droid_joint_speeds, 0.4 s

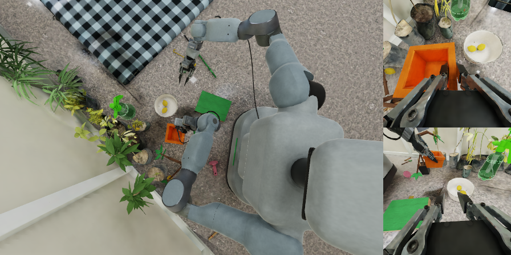R joints -42 31 -16 51 42 32 -73, 400 -359 201, 22 83 -52, 97 -26 0, 33. L joints 0 -91 88 -88 -119 -20 -81, 401 -100 180, 58 8 -81, -2 -99 -11, 17. Camera 286 -44 1251, 2 -6 -100, -99 -15 -1

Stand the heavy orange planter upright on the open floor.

[0.00, 0.00, 0.00, 0.00, 0.00, 0.00, 0.00, 0.69, 0.38, 0.00, -0.09, 0.37, 0.47, 0.00, 0.07, 1.00]
